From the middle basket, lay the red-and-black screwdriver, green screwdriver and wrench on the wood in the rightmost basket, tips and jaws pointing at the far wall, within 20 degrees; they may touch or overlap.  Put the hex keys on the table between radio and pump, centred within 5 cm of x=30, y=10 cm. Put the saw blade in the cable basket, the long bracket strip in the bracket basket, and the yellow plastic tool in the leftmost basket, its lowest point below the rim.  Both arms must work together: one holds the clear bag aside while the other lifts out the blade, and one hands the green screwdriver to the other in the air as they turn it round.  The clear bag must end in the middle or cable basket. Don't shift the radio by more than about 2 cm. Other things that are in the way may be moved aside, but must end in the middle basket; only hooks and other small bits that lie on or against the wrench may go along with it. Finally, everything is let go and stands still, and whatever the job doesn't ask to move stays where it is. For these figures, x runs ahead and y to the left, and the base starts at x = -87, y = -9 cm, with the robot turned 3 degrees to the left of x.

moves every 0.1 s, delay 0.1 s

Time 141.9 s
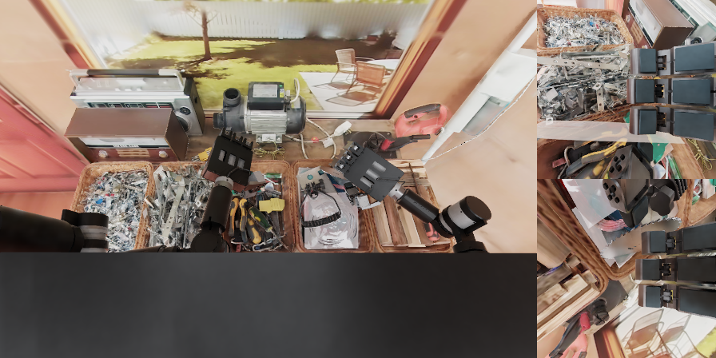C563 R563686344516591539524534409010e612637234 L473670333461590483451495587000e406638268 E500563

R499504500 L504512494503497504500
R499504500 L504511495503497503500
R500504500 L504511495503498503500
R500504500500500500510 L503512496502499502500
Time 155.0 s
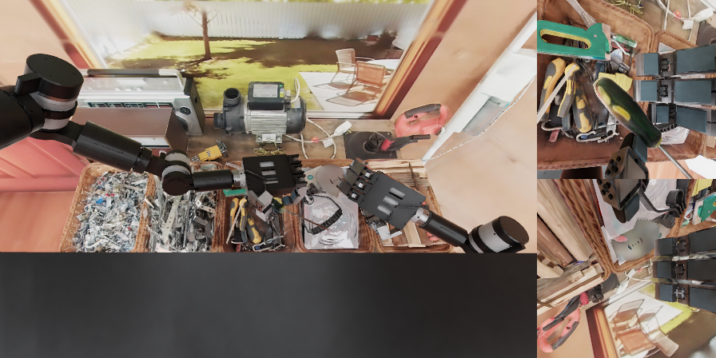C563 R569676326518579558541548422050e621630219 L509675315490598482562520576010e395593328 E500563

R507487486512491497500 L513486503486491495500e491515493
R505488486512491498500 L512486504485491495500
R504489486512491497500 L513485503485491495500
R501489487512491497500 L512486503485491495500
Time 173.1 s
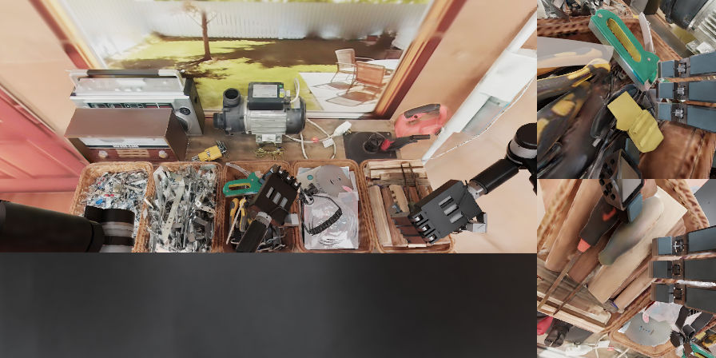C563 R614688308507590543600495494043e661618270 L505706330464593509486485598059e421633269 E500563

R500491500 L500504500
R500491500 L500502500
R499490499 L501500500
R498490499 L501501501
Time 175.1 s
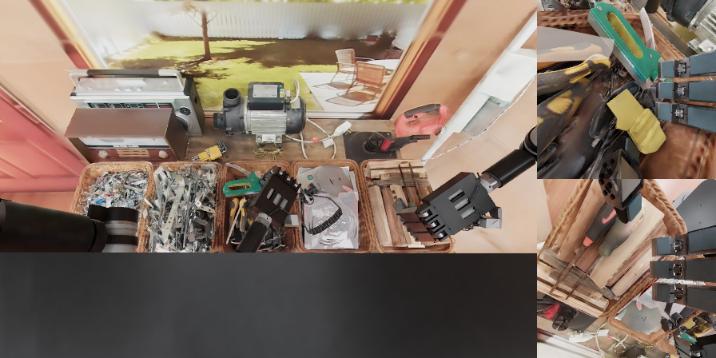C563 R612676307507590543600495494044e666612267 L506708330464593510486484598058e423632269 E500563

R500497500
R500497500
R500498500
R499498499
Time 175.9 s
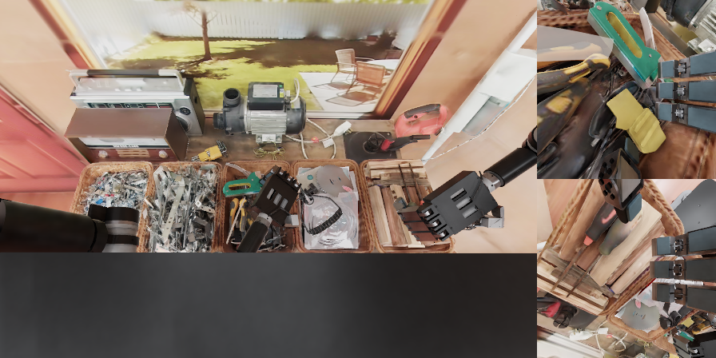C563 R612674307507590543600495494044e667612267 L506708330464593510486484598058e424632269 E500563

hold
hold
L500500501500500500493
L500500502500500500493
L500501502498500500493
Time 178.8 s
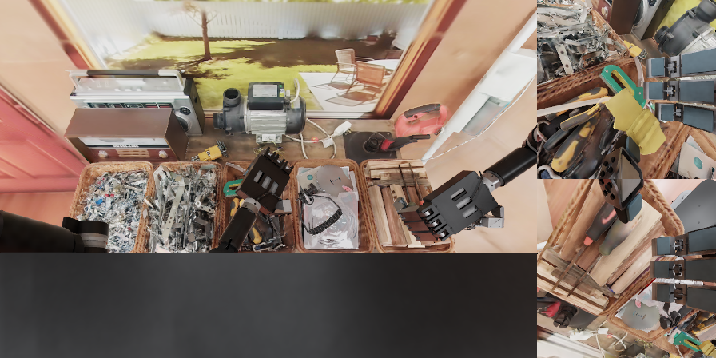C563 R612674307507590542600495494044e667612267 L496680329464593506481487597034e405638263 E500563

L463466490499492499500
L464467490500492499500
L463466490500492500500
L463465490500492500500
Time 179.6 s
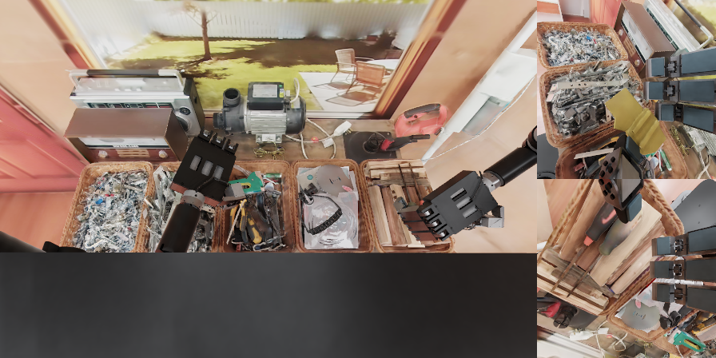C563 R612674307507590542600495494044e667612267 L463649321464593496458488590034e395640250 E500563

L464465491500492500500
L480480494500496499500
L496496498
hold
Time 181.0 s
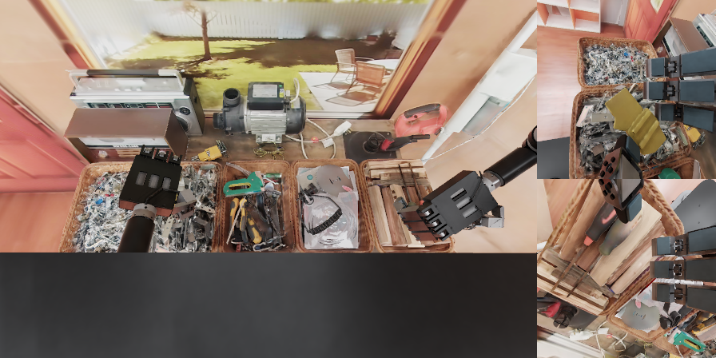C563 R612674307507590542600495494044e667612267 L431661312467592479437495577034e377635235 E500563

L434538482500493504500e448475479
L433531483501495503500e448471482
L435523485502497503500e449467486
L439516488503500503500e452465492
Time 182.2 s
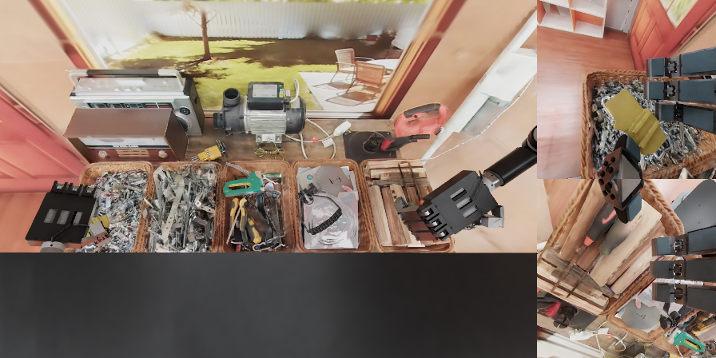C563 R612674307507590542600495494044e667612267 L376680303467593486435489575034e329603227 E500563

hold
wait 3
L500506499
L500512499
L500513500
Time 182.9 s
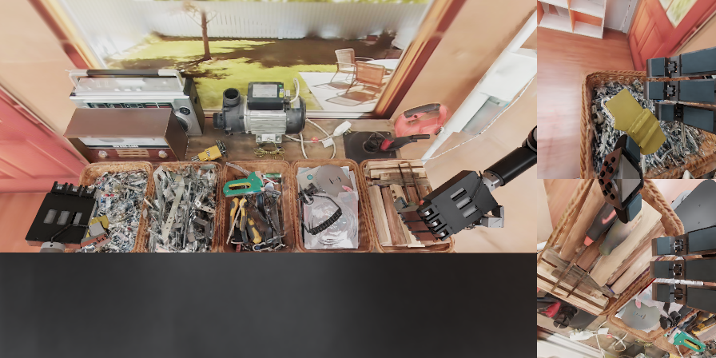C563 R612674307507590542600495494044e667612267 L375681303467593486436488576034e329603228 E500563

L501513500
L501514499
L500514500
L500513500
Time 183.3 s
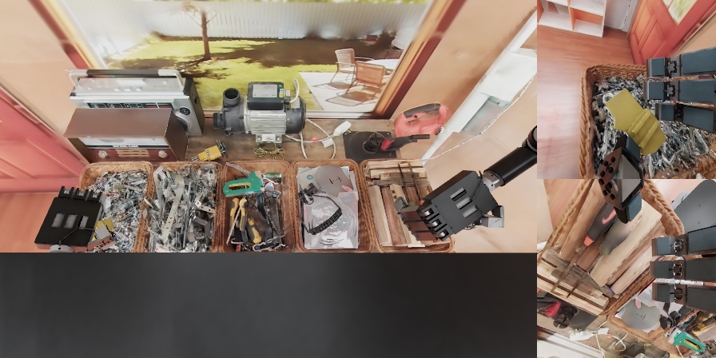C563 R612674307507590542600495494044e667612267 L375687303467593486436488576034e332606227 E500563

L501513500
L501514500
L501514500
L500514500
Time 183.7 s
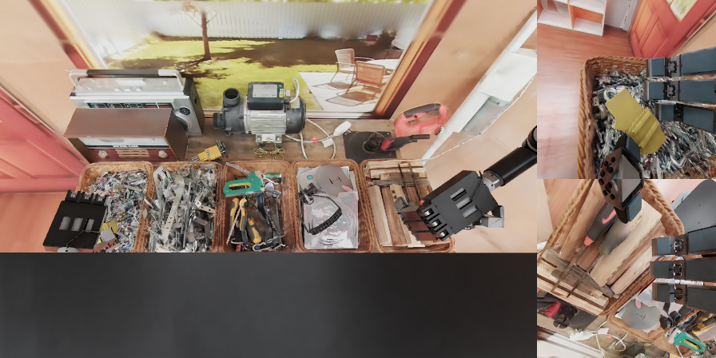C563 R612674307507590542600495494044e667612267 L375693303467593486436488576034e334609226 E500563

L500514499
L501513499
L501513500
L501507500501501500524
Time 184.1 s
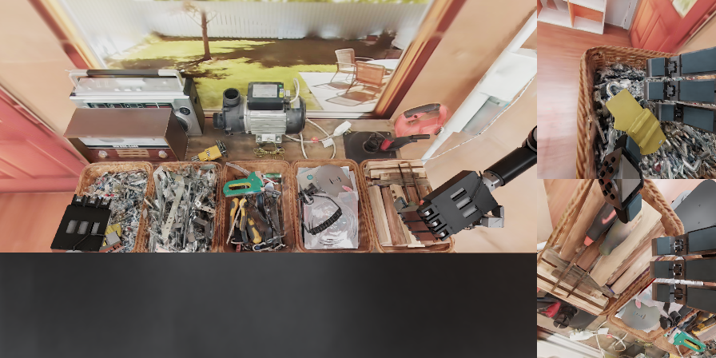C563 R612674307507590542600495494044e667612267 L376699302467593486436488576034e337611225 E500563

L501502500501501500524
L500500500500500500507
hold
hold
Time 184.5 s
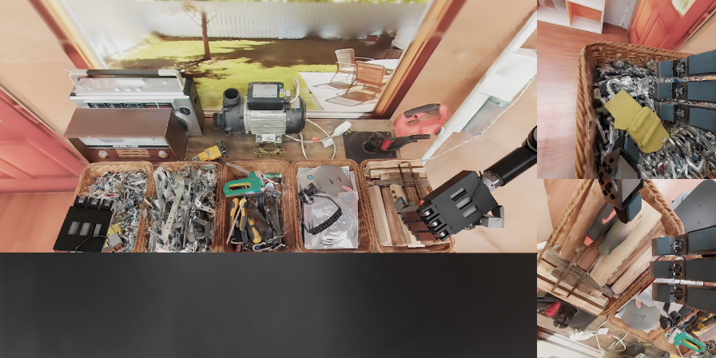C563 R612674307507590542600495494044e667612267 L376700302467593487436488576056e338612226 E500563

hold
hold
hold
L502481501
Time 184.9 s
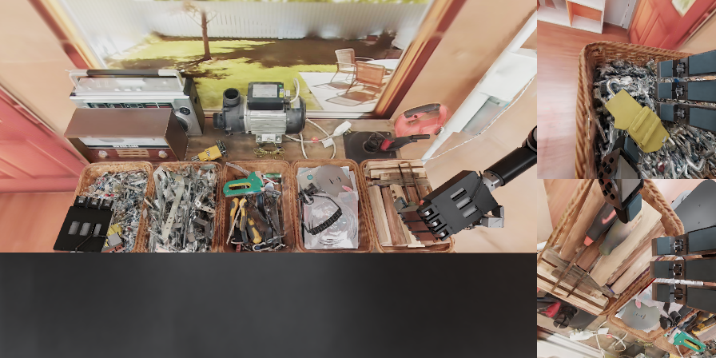C563 R612674307507590542600495494044e667612267 L376700302467593487436488576057e337612226 E500563

L504461502
L506455504
L508456506
L509456507
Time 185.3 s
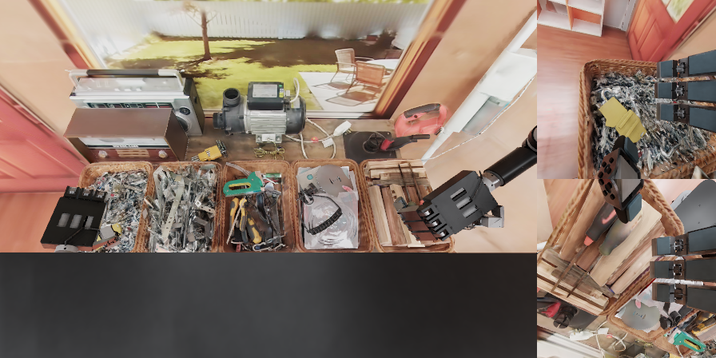C563 R612674307507590542600495494044e667612267 L378685304467593487436488576057e333607226 E500563

L509457507
L505477504
L501496500
hold
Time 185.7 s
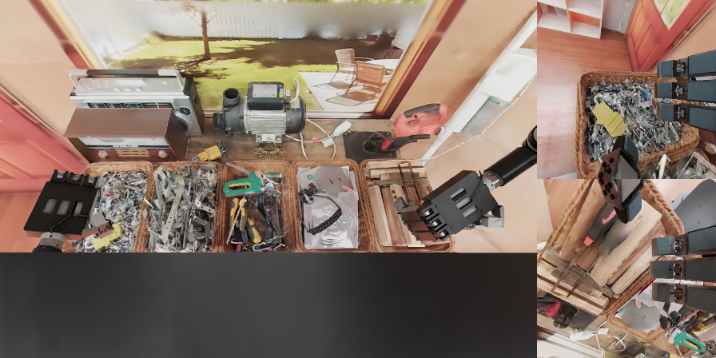C563 R612674307507590542600495494044e667612267 L381671306467594487436488576057e329603228 E500563

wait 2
L512485503499504500512
L524470507499508501512
L528466508499509500511
L528466507499509500508
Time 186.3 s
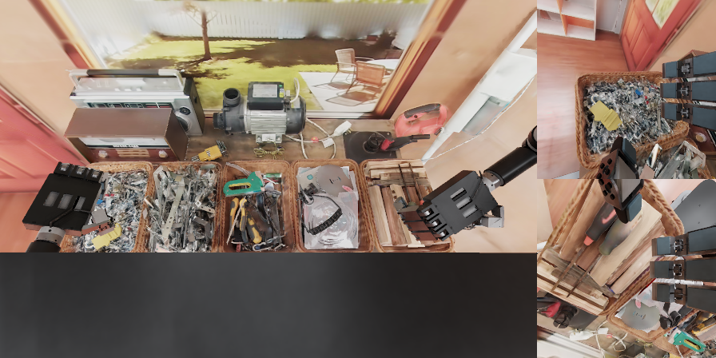C563 R612674307507590542600495494044e667612267 L387664307465593488442488581072e328603234 E500563

L529466507499510500511
L529458512500511501509e525513618
L531452514500512502511e549515629
L533448515501513502508e608517665
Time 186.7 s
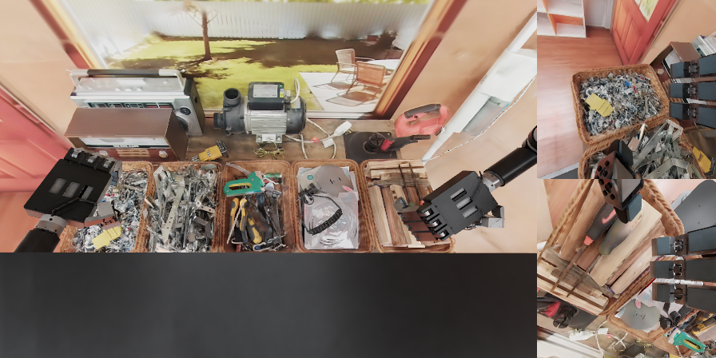C563 R612674307507590542600495494044e667612267 L398653309465593489450492586090e331608268 E500563

L523457515502512503500e596509635
L513465518505513506500e573495604
L503474520507510507500e544487566
L500488513505504503500
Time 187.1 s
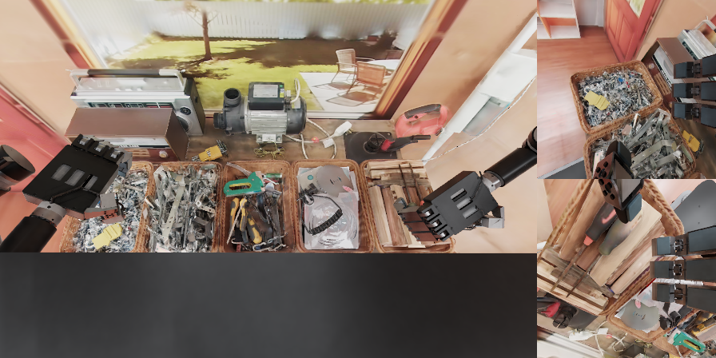C563 R612674307507590542600495494044e667612267 L405643311464593491458493590095e353614300 E500563

L500498502e494498498
Le491500493
L501500500e499500499
L507502501501502500500e501501499
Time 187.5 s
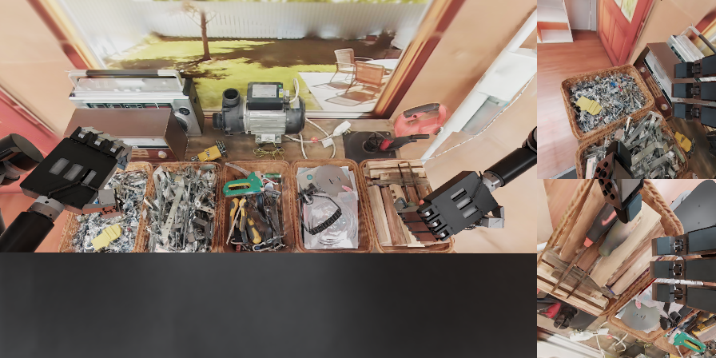C563 R612674307507590542600495494044e667612267 L405642313462592494460490591095e357612305 E500563

L514504502502504500500e501502498
L521506503502505500500e502503498
L527507503502507500500e503504497
L533509504503509500500e504505497
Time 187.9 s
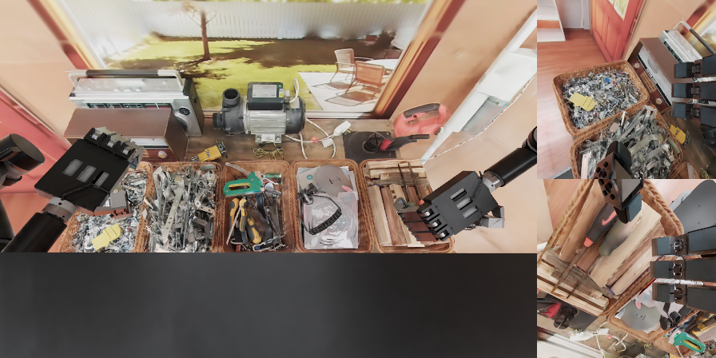C563 R612674307507590542600495494044e667612267 L412643314462592499466487593095e358613305 E500563

L536511505503509501500e506505497
L540512506503510502500e507507496
L544514506503511502500e507507496
L546516506503512502500e507507496
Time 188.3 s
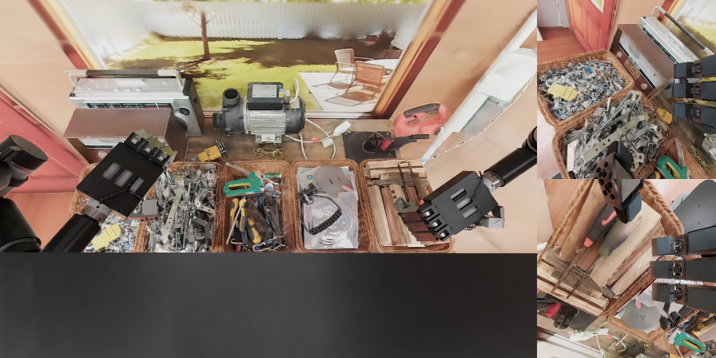C563 R612674307507590542600495494044e667612267 L428648316461592509480482596095e360615304 E500563

L547518508503512503500e508507496
L546519509502512503500e508507496
L547521510501512503500e509507495
L545522511500511504500e510508495
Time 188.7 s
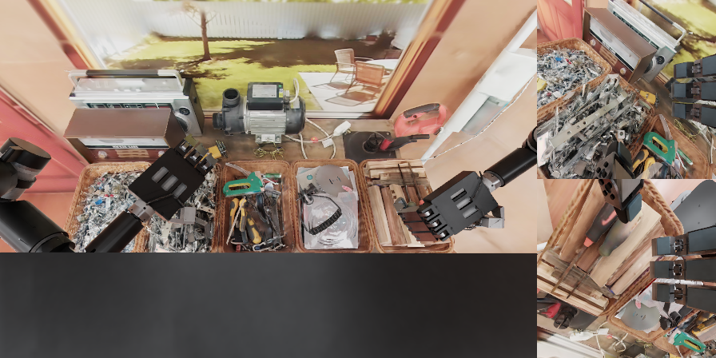C563 R612674307507590542600495494044e667612267 L449656320459589520499478598095e364618302 E500563

L544524512499511504500e511508495
L541525512498511504500e510507495
L538525512498511504500e510507495
L535524512497510503500e510507495
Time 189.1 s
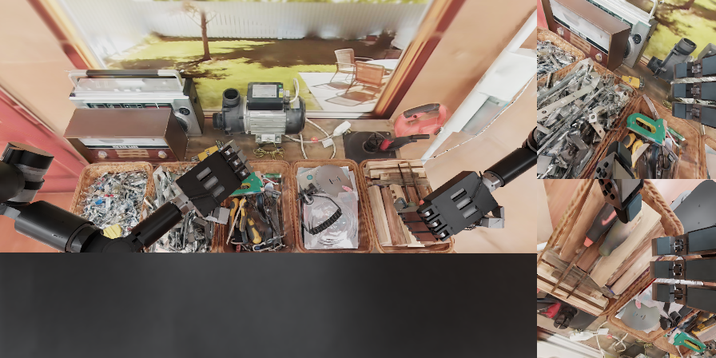C563 R612674307507590542600495494044e667612267 L467666325458587525517480597095e368622300 E500563

L532524513496509503500e510507495
L529523512495509503500e510506495
L525520510494508502500e509505496
L522518509494508501500e509505496
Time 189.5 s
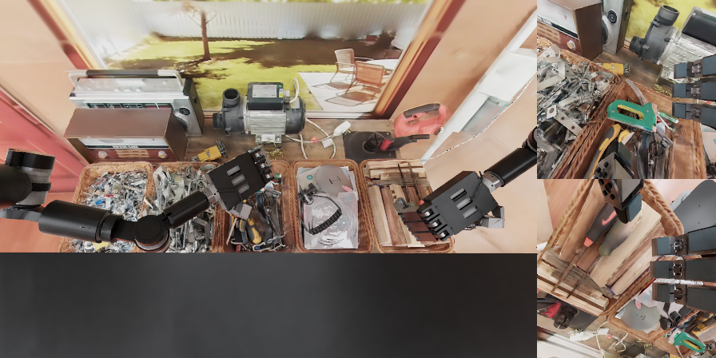C563 R612674307507590542600495494044e667612267 L480676330457587526531487594095e373624298 E500563

L519517509494507500500e508505496
L516515507495506499500e508504497
L514512506495505499500e507504497
L511509506495505500500e507503497
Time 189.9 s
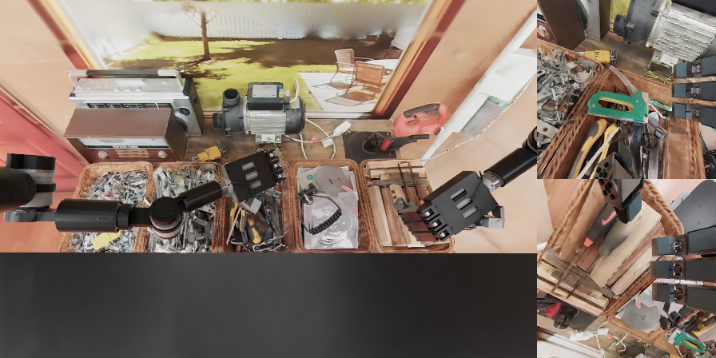C563 R612674307507590542600495494044e667612267 L488683334460589523540494591095e376626297 E500563

L509508504495504499500e506503498
L507506502496503499500e504502498
L505504502e503501499
L503502501498501499500e502501499
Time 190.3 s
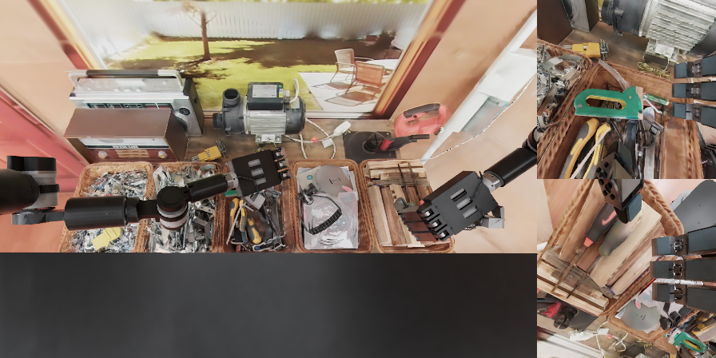C563 R612674307507590542600495494044e667612267 L492686336462590520545499589095e378627296 E500563

Le499500499
hold
hold
hold
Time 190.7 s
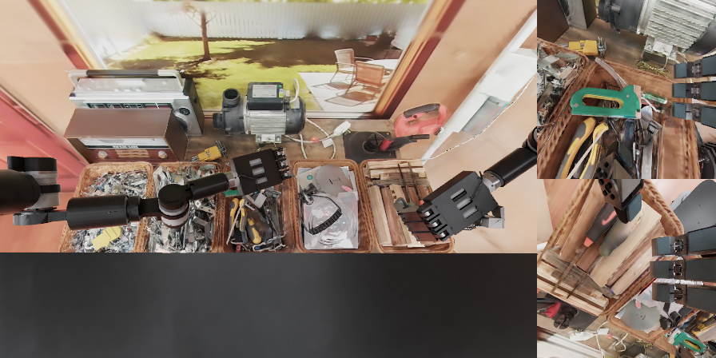C563 R612674307507590542600495494044e667612267 L492686336463591519546500589095e379628295 E500563

hold
L500506500
L500512501
L499514502
L500512501
L500511501
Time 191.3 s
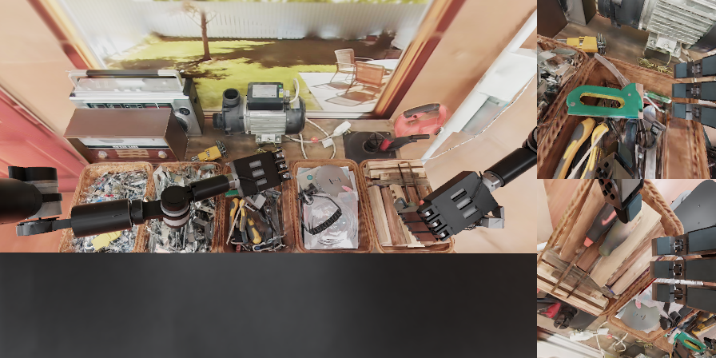C563 R612674307507590542600495494044e667612267 L492691337462591519546500589095e380631290 E500563

L500510500
L500508500
L500507500
L500507501
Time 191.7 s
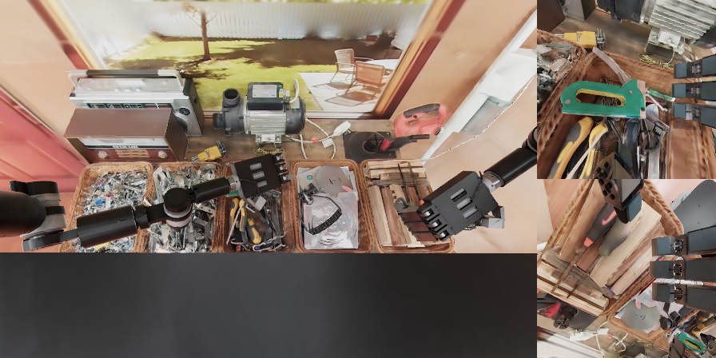C563 R612674307507590542600495494044e667612267 L492694337463591519546500589095e383634284 E500563

L500507500
L500507500
L500506500
L500505500
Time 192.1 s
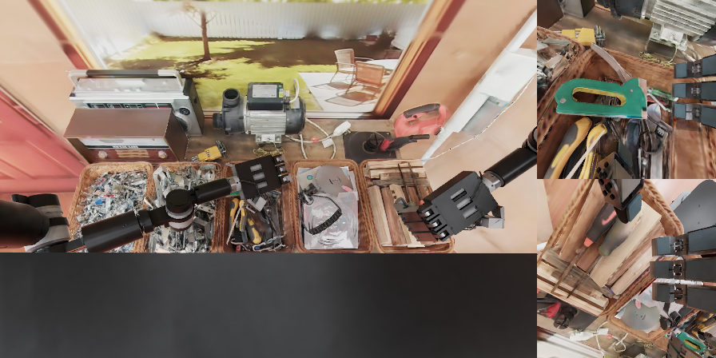C563 R612674307507590542600495494044e667612267 L492697338462591519546500589095e386637278 E500563

L500505500
L500504500
L500504500
L500503500
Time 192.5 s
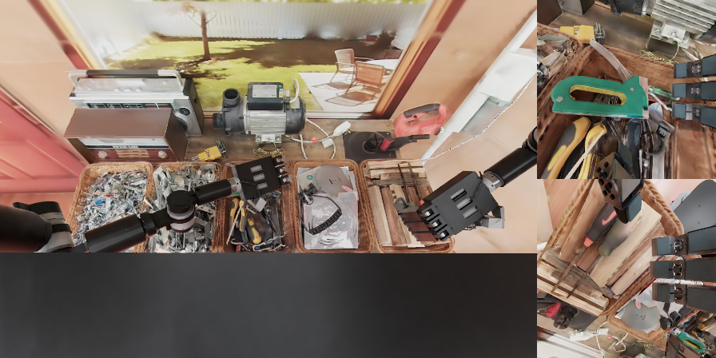C563 R612674307507590542600495494044e667612267 L492699338462591519546500589095e388638275 E500563

L500503499
L500503500
L500503500
L500502500
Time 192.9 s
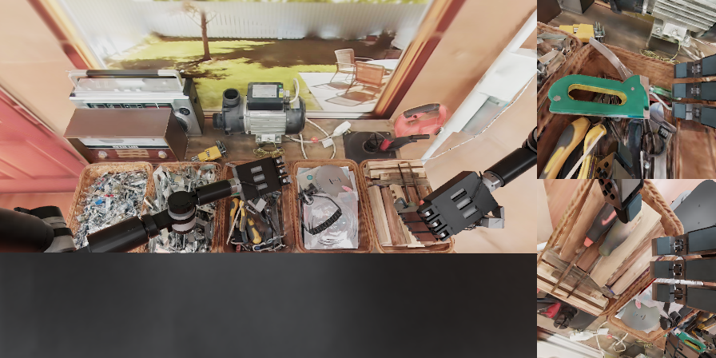C563 R612674307507590542600495494044e667612267 L492700338462591520546500589095e389638273 E500563

L500502500
L500502500
L500503500
L500503500
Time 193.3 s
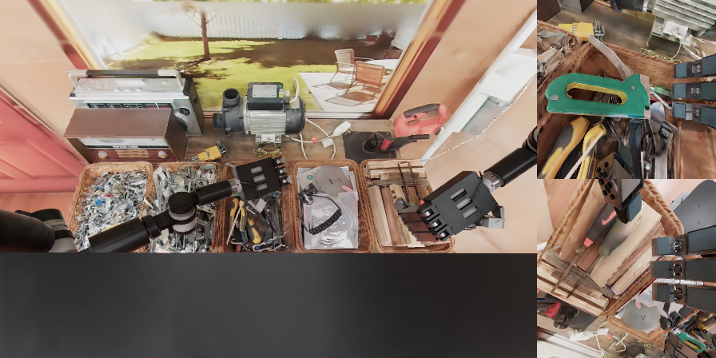C563 R612674307507590542600495494044e667612267 L492701338462591520546500589095e391639271 E500563

L500502500
L500502501
L499503501
hold
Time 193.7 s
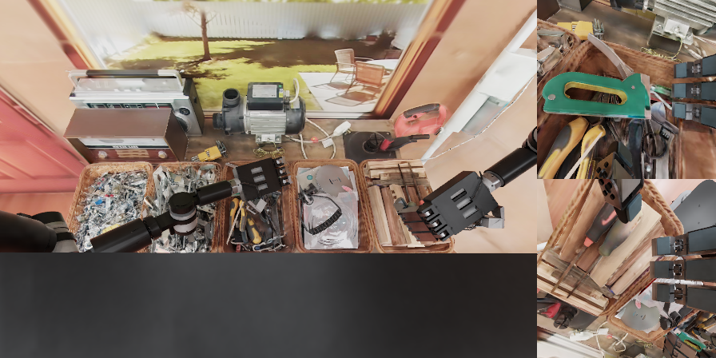C563 R612674307507590542600495494044e667612267 L492702339462591520546500589095e392639270 E500563

hold
hold
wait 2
L501501500
L501502500
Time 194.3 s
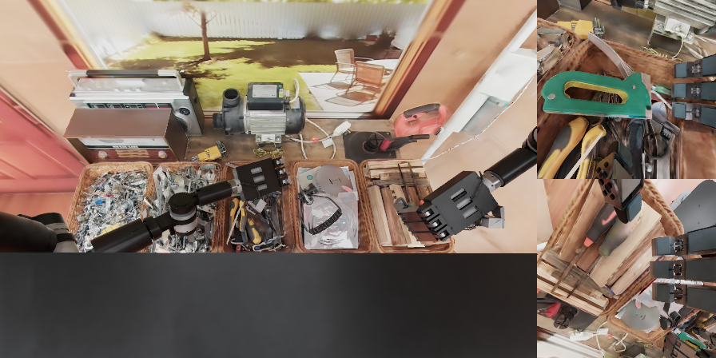C563 R612674307507590542600495494044e667612267 L492703339462591520546500589095e392639270 E500563

L500502499
L500502499
L500502499
L500502499
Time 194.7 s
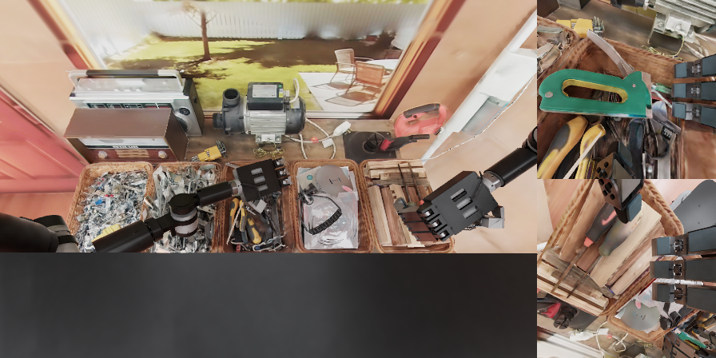C563 R612674307507590542600495494044e667612267 L493703338462591520546500589095e393639269 E500563

L500503500
L500503500
hold
L500502499
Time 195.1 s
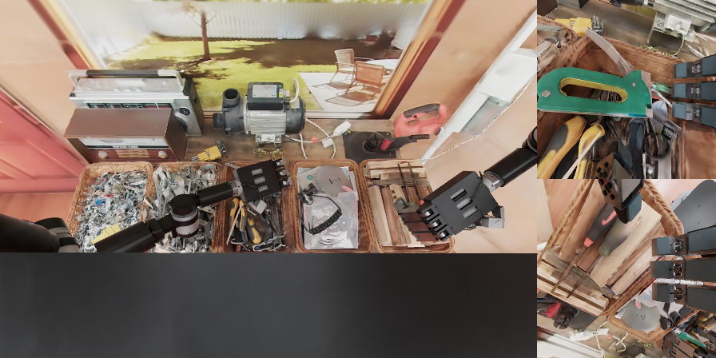C563 R612674307507590542600495494044e667612267 L493704338462590520546499589095e394639268 E500563

L500503499
L500500500
L500500500
hold
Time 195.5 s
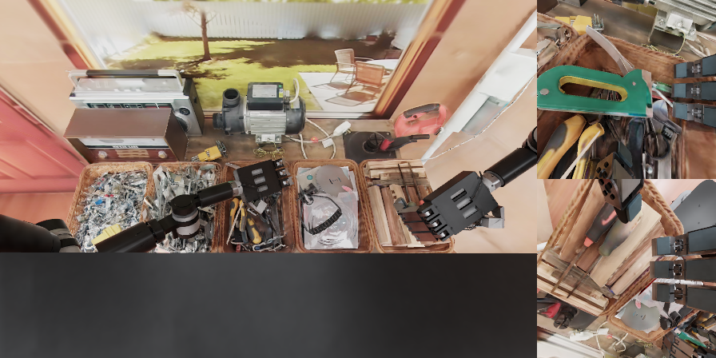C563 R612674307507590542600495494044e667612267 L493705338463591519546500589095e395640267 E500563

hold
hold
hold
L499501500
L499501500
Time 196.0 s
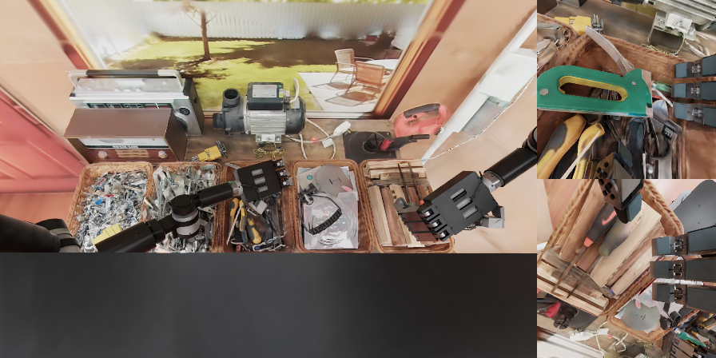C563 R612674307507590542600495494044e667612267 L493705338463591520546500589095e395640267 E500563

L498501500500500500492
L498502500500500500492
L498502500
L498502500
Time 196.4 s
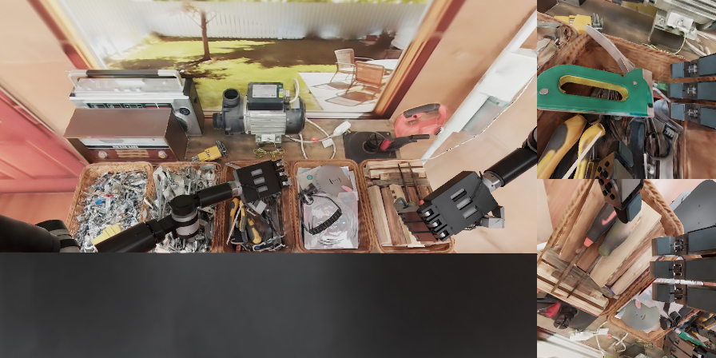C563 R612674307507590542600495494044e667612267 L493705338463591520546500589087e395640267 E500563

L498502500501500500493
L498502500501500500493
L499501499
L498502499500500500495
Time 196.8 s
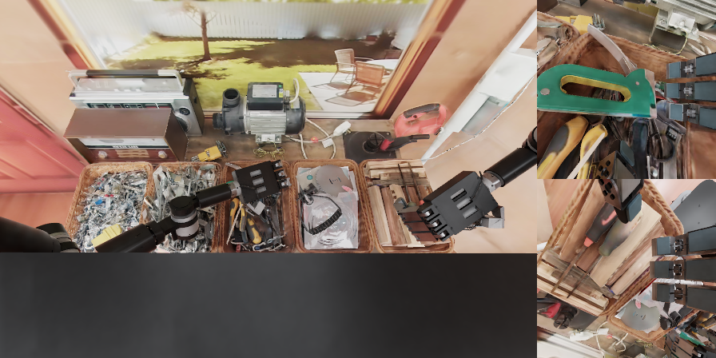C563 R612674307507590542600495494044e667612267 L492706338463590521546499589079e396640265 E500563

L498501500
L499500500
hold
hold
L505493499504494499485
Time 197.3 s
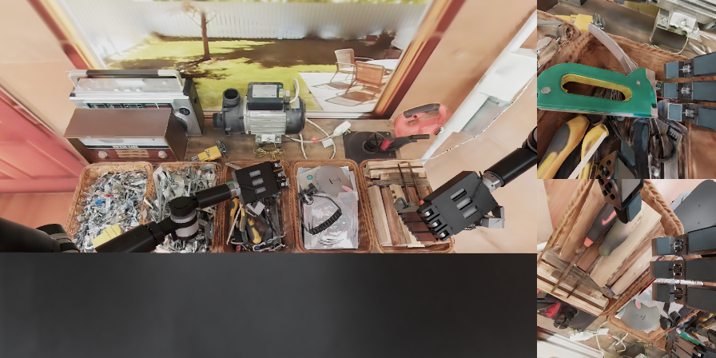C563 R612674307507590542600495494044e667612267 L491706338463591520546499589074e397640263 E500563

L509485498508488498485
L512488494507487496492
L513494492506488496488
L509498493503491497500
